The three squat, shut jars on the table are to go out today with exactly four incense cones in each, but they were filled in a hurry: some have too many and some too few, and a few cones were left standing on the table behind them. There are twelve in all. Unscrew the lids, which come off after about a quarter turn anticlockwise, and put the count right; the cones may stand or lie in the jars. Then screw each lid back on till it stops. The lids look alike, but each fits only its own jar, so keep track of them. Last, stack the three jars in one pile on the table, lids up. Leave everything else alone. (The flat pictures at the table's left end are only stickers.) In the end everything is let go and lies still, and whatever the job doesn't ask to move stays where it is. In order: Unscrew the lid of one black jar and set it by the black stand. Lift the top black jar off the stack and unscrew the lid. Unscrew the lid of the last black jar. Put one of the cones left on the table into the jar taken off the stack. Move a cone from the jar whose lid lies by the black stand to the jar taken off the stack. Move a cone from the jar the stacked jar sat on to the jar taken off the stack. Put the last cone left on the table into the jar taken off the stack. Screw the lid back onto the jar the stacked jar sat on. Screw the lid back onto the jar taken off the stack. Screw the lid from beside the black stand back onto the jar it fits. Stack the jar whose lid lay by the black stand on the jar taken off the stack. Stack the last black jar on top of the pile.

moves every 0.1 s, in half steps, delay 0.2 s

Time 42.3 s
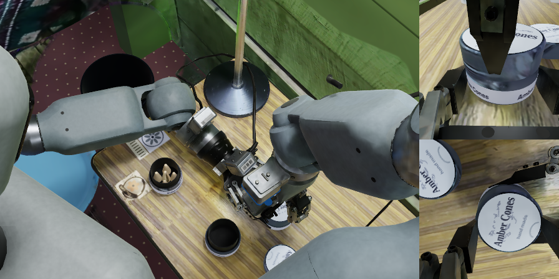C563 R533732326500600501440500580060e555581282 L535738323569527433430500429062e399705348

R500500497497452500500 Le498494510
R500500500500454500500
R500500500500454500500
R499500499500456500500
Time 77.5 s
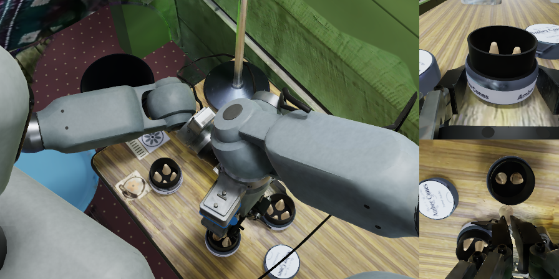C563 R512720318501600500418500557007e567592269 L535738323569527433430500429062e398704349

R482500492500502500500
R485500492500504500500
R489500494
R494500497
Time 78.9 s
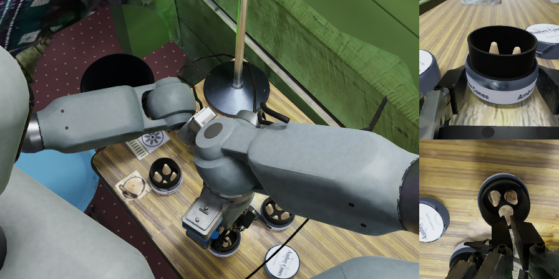C563 R507728315501600501420500560007e567596275 L535738323569527433430500429062e398704349

R501518501
R501516501
R503516500
R503516500
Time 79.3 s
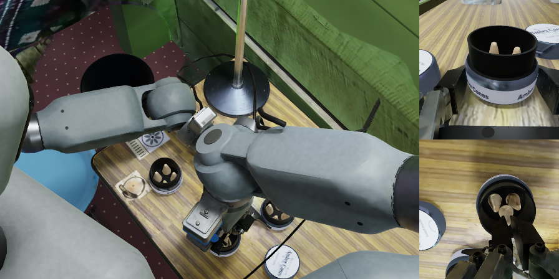C563 R507732315501600501420500560007e567599278 L535738323569527433430500429062e398704349

R501516501
R501510501
R501504501
hold
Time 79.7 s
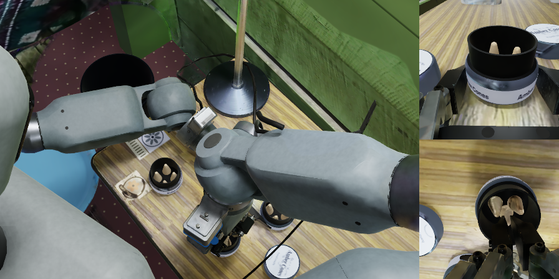C563 R507735315501600500420500560007e567600279 L535738323569527433430500429062e398704349

hold
R501500501500500500514
R501500501500500500509
R501500501500500500506
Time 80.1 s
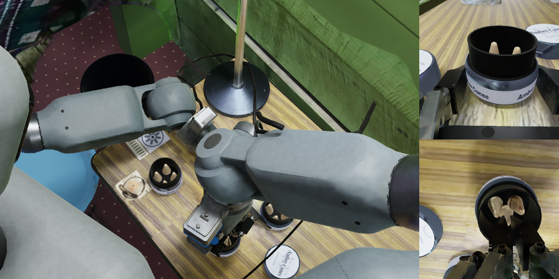C563 R508735315501600500420500560009e567601280 L535738323569527433430500429062e398704349

hold
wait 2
R500466500
R500430500
R525436509500514500500
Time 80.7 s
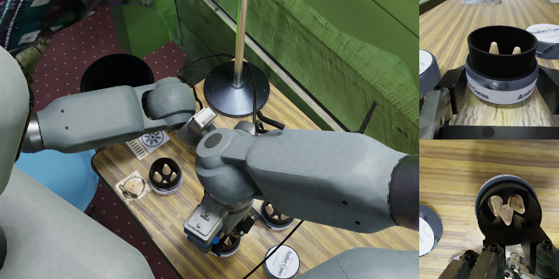C563 R508734315501600500420500560015e567600278 L535738323569527433430500429062e398704349

R548462516501530499500
R563480523501538499500
R564484527501538499500
R564488536500540500500
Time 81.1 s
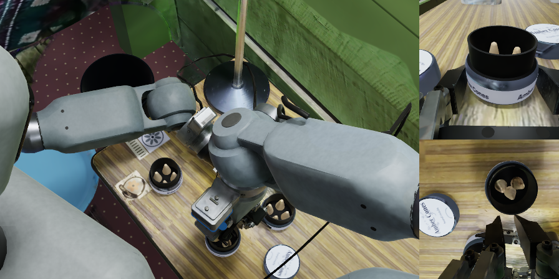C563 R513724317500600500428500570015e568595270 L535738323569527433430500429062e398704349

R562492540500540500500
R559494546501538499500
R555496547501538499500
R551500551500540500500
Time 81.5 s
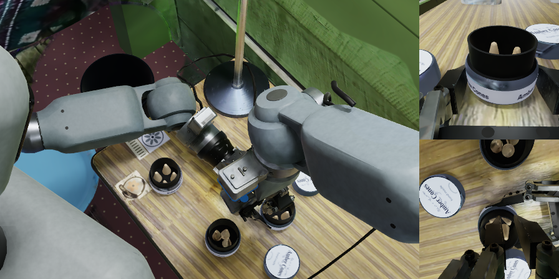C563 R527722325500600500453500588015e570596264 L535738323569527433430500429062e398704349

R548502554500540500500
R541504561500538500500e493504534
R535506563500538500500e490506539
R530510567501538499500
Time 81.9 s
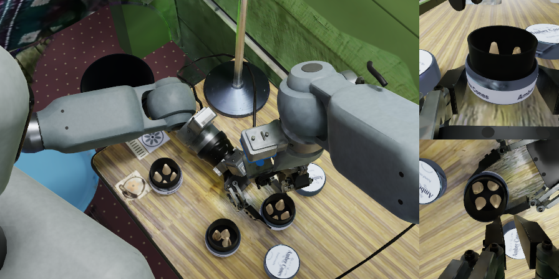C563 R535722335500600499479501598015e570598268 L535738323569527433430500429062e398704349

R522512567501538499500
R510506543500522500500
R503508538500520500500
R497510538500524500500
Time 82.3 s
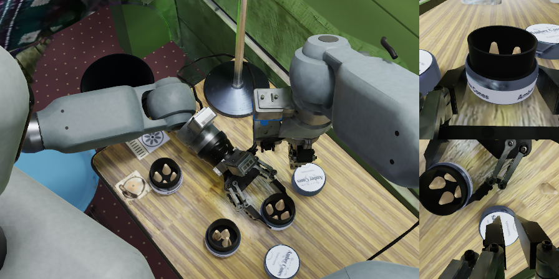C563 R540724346500600500500500600015e569600275 L535738323569527433430500429062e398704349

R496510542500522500500
R498506527500514500500
R496506523501512501500
R494506520501512501500
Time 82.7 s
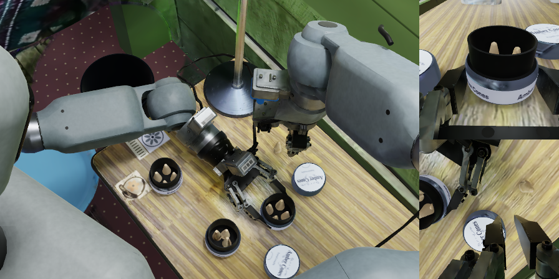C563 R540726353501600499515501599015e567603281 L535738323569527433430500429062e398704349

R494506520500512500500e487494524
R492504518500510500500e484488524
R500502514499508499500
R501504513500510500500
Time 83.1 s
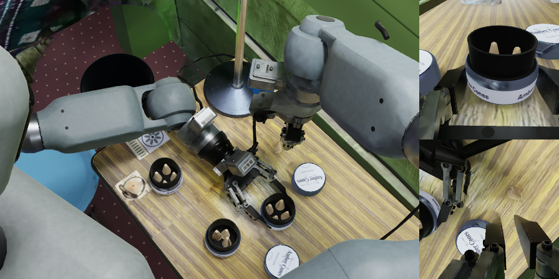C563 R538727357500600500522500598015e566604284 L535738323569527433430500429062e398704349

R497504514500510500500
R494504511500508500500e487492518
R494502508e488488514
hold
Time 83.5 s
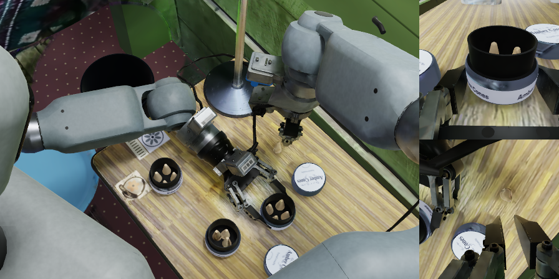C563 R538728359500600499528500596015e564603287 L535738323569527433430500429062e398704349

hold
hold
hold
R493506504
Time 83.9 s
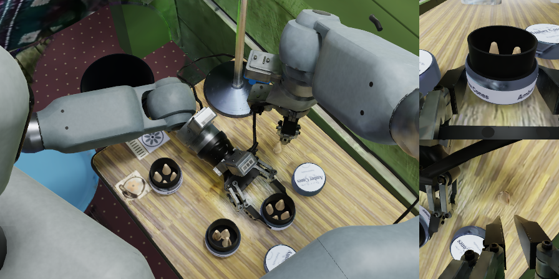C563 R538728360501600499529500596015e563602289 L535738323569527433430500429062e398704349

R484514507
R487522504
R493522501e488496517
R500518500e487492515
R504516499
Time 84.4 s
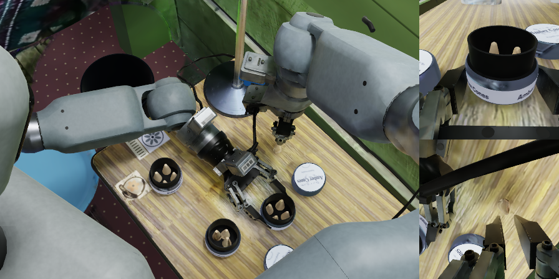C563 R536731361500600500529500596015e562603291 L535738323569527433430500429062e398704349

R504514499
R499516499
R499518499
R499512499e488492511
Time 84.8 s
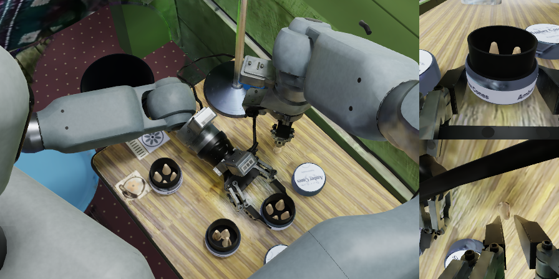C563 R536734361500600500529500596015e560603293 L535738323569527433430500429062e398704349

R500506497e490488510
R504500499
hold
hold
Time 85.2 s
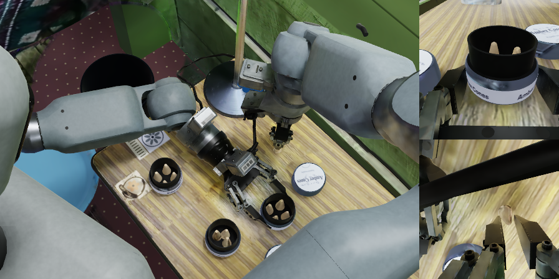C563 R536736361500600500529500596015e559603294 L535738323569527433430500429062e398704349

hold
R500500500500500500494
R500500500500500500494
R500500500500500500492
R500500500500500500493
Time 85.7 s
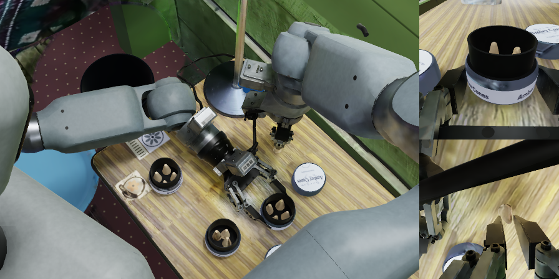C563 R536736361500600500529500596013e559603294 L535738323569527433430500429062e398704349

R500500500500500500494
R500500500500500500495
R500500500500500500495
R500500500500500500495
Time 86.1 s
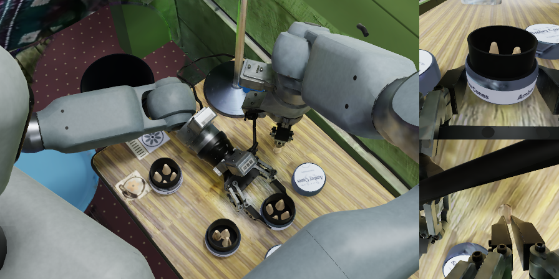C563 R536736361500600500529500596007e559602294 L535738323569527433430500429062e398704349

R500464500500500500504
R500428500
R499420479501492501500
R497434453500486503500
R491454432496484504500e499444452
R485464432496484504500e496448457
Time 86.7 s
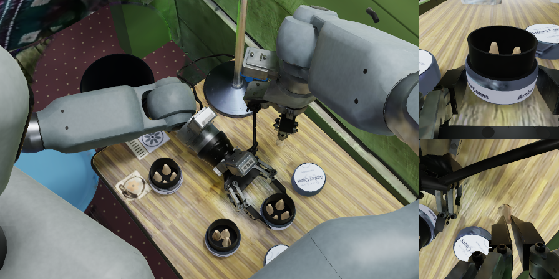C563 R536724358500600500526500597007e559595289 L535738323569527433430500429062e398704349

R485470434497486503500
R481476433497486503500
R475478430497484503500
R474482431497484503500
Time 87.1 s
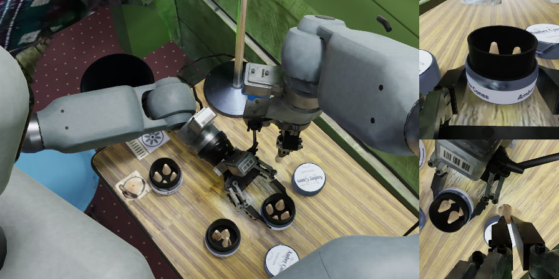C563 R533717346497600498516503599007e560586279 L535738323569527433430500429062e398704349

R470488433497486503500
R463494431494486503500
R461496435496484504500
R457504439497484503500
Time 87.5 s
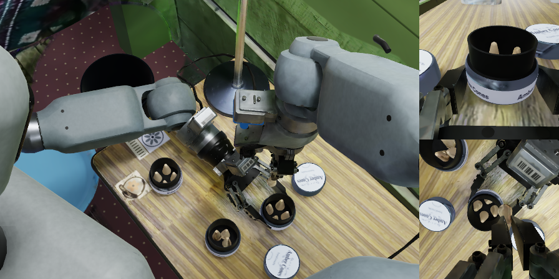C563 R527714331495600495504505600007e561582271 L535738323569527433430500429062e398704349

R455512443497486503500
R456514451497486503500
R474508469499492501500
R477510478499494501500
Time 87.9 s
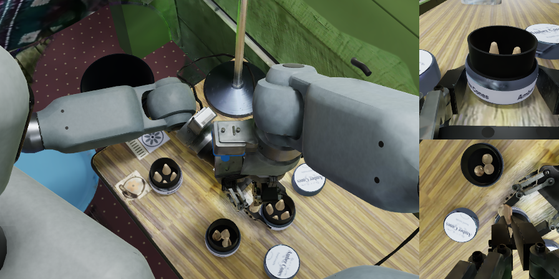C563 R519715322494600493495507600007e561581268 L535738323569527433430500429062e398704349

R476514484499494501500
R475516482499492501500
R479514487499494501500
R483510488
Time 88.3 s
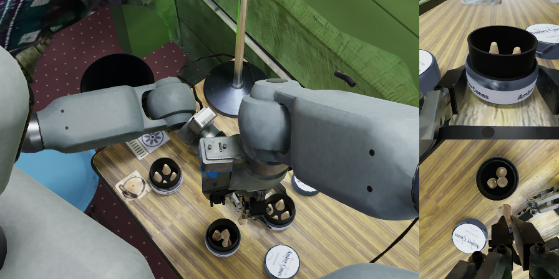C563 R515717317493599492490508599007e561581270 L535738323569527433430500429062e398704349

R486508491500496500500e492496515
R488508493e491496514
R488508490499496501500
R488508490
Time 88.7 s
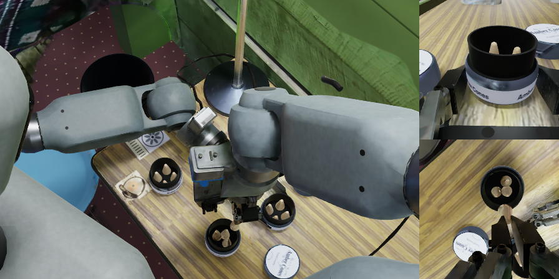C563 R511719316493599491487508599007e561582272 L535738323569527433430500429062e398704349

R490506493
R494502497
R497500500
hold
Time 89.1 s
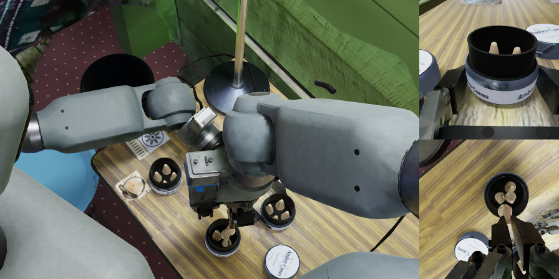C563 R510720314493599491486508599007e560582274 L535738323569527433430500429062e398704349

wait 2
R485506492500488500500
R469512488501480501500
R471518486500480503500
R483520491500484503500
R493530496501490501500
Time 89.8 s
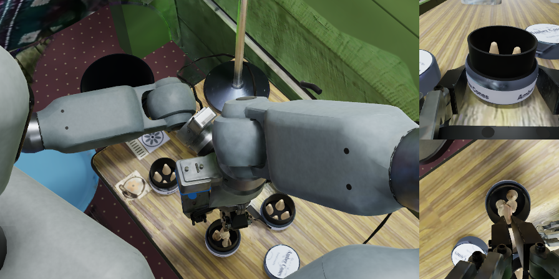C563 R506722313493599491478508597007e559582276 L535738323569527433430500429062e398704349

R499536496
R500534494
R501526499
R501522499
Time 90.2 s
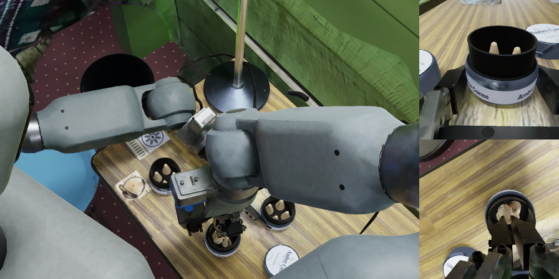C563 R504728312492599491472507596007e559586281 L535738323569527433430500429062e398704349

R504520499
R504518499
R503516500
R503516500
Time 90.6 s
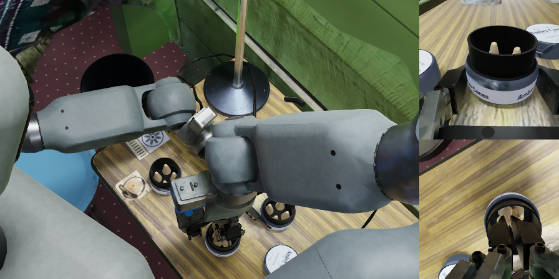C563 R504732312492599491472507596007e560589283 L535738323569527433430500429062e398704349

R503514500
R503508500
R504502502
R504502502
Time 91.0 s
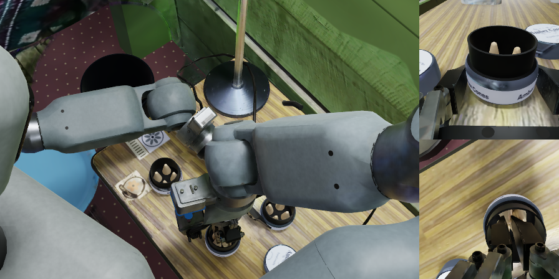C563 R504734312492599491472507596007e560590285 L535738323569527433430500429062e398704349

R504502502
hold
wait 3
R500500500500500500514
R500500500500500500509
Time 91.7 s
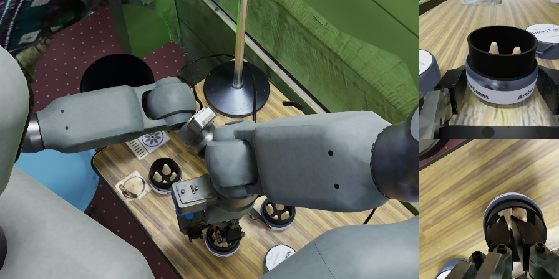C563 R504734312493599491472507596007e560591285 L535738323569527433430500429062e398704349

R500500500500500500506
hold
hold
hold
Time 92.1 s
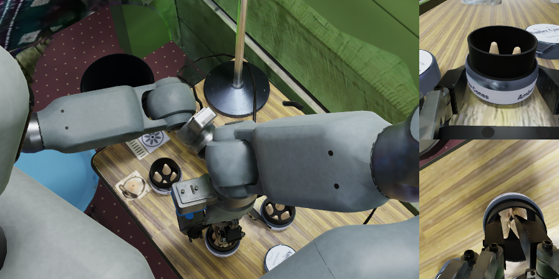C563 R504734312493599491472507596016e560590285 L535738323569527433430500429062e398704349

R503466503
R505432506
R503446509
R500480506
R497496497
R497498497
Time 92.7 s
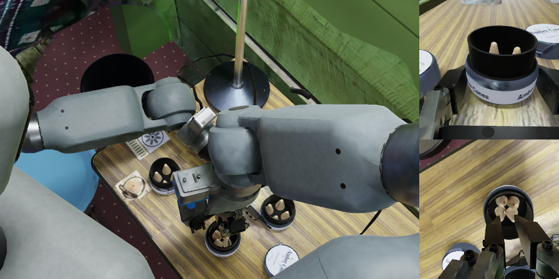C563 R506726313493599491472507596016e559585280 L535738323569527433430500429062e398704349

hold
hold
hold
R523488489500498500540
R549476482501494499540
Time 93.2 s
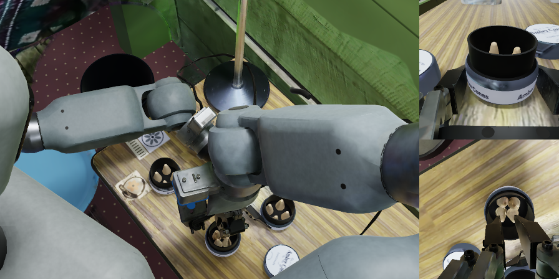C563 R505726313493599491472507596016e559584279 L535738323569527433430500429062e398704349

R570480492504494496540
R573488505504494496532
R561494509503496497521
R562500522503496497511
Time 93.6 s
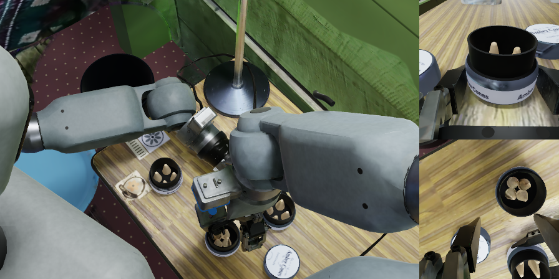C563 R514723311494599492467505594061e561581271 L535738323569527433430500429062e398704349

R566506532503494497500
R574508538504494496500
R569510542504494496500
R565514546504494496500
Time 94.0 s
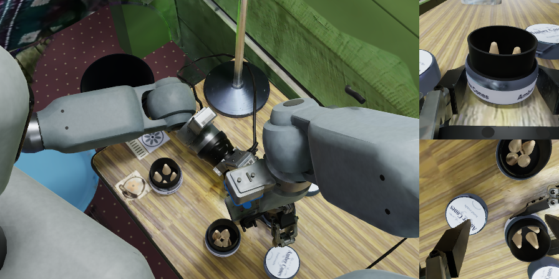C563 R528723316495600494462503592077e562581267 L535738323569527433430500429062e398704349

R564516550503494494500
R556518554503494497500
R552518558503494497500
R548518557504494496500
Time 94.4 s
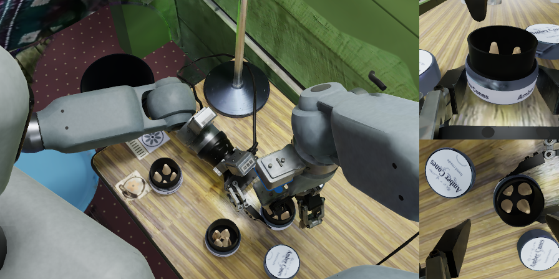C563 R538725324497600496458503591077e562583269 L535738323569527433430500429062e398704349

R533512541503496497500
R523510533503498497500
R519510535503496497500
R516510534
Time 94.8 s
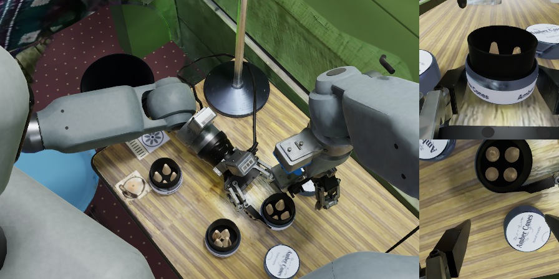C563 R545728333499600498455502589077e562586275 L535738323569527433430500429062e398704349

R513508529503498500500
R512506524
R511506520501498499500
R509504519
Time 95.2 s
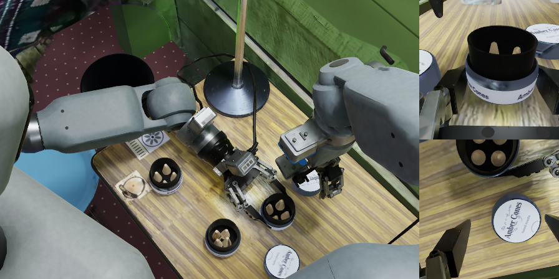C563 R548729338500600499453501588077e562588278 L535738323569527433430500429062e398704349

R508504517501496499500
R509504516
R507504516
R505504511
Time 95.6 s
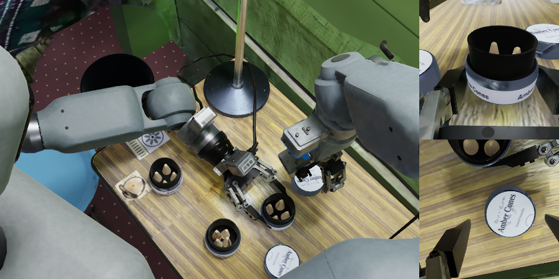C563 R549730341500600499451501587077e562589280 L535738323569527433430500429062e398704349

R503502506
hold
hold
hold
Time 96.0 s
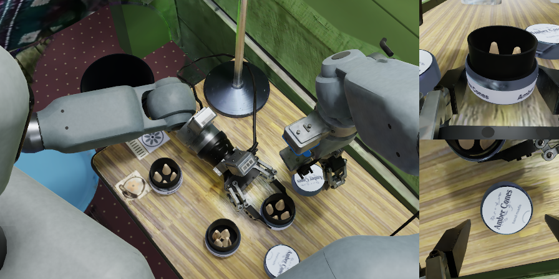C563 R550731342500600499451501587077e562590281 L535738323569527433430500429062e398704349

R501514501
R501526501
R501528499
R503524500
R503520500
R503518500
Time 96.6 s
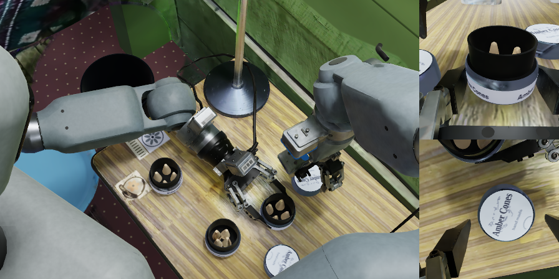C563 R549735343500600500451500587077e562593283 L535738323569527433430500429062e398704349

R504516499
R504516499
R504516499
R503510500
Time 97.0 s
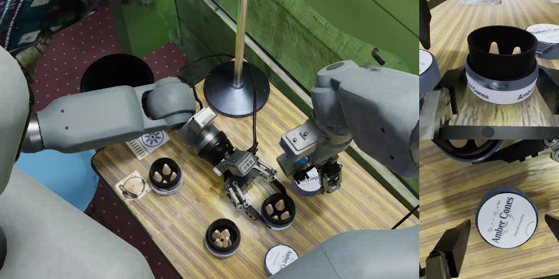C563 R549738343500600500451500587077e562594284 L535738323569527433430500429062e398704349

R504504499
R506500500
R504500502
R504500502
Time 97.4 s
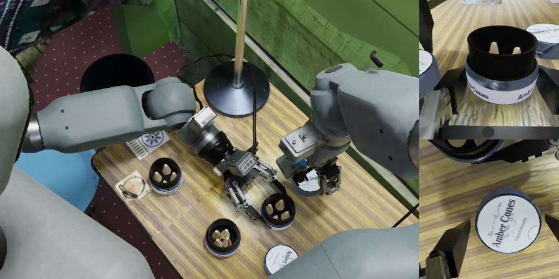C563 R549739343500600500451500587077e562596285 L535738323569527433430500429062e398704349

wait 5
R501500499500500500492 L499500501500500500490
R500500500500500500492
R500500500500500500484
R500500500500500500484
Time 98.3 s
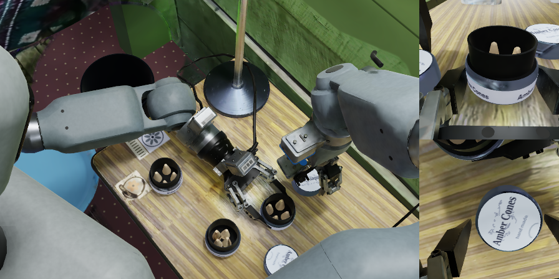C563 R550739343500600500451500587073e562595285 L535738323569527433430500429062e398704349

R500500500500500500484
R500500500500500500484
R500500500500500500492
R500500500500500500492
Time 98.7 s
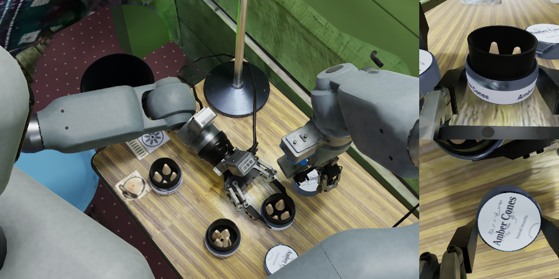C563 R550739343500600500451500587060e562595285 L535738323569527433430500429062e398704349

R500496500500500500492
R500492500
R500474494500484500490
R499456487500468500490
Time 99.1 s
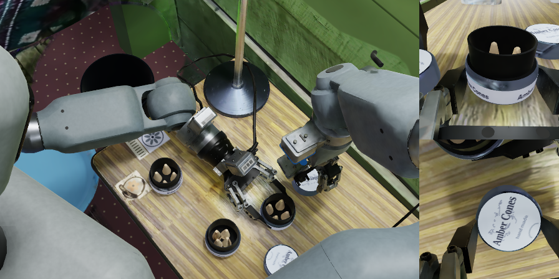C563 R550739343501600500451500587060e562595284 L535738323569527433430500429062e398704349

R496448484500462500490
R495448483500460500490
R488450481501460501490
R482452481501462501490
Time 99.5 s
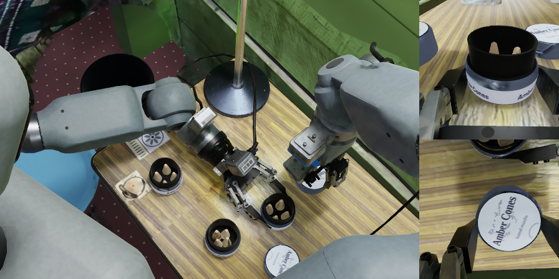C563 R550731341501600500433501574060e561589280 L535738323569527433430500429062e398704349

R470462479499462501490
R461468479499460501490
R454484483500464500490
R457498486501470501490
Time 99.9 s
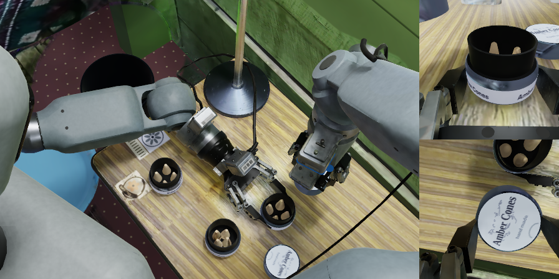C563 R547722337501600500415501553060e561584275 L535738323569527433430500429062e398704349

R461504487500474503490
R476502492499486501490e487488512
R479506495499490501490e484486518
R485508495500488500490
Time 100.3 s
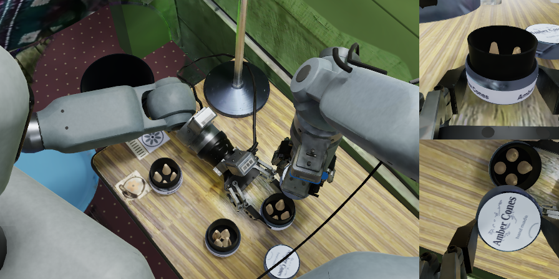C563 R539722335500600501406500534060e560582274 L535738323569527433430500429062e398704349

R485508492500488500490
R482508492499488501490
R482508495499488501490e487492518
R482508495499488501490e482488519
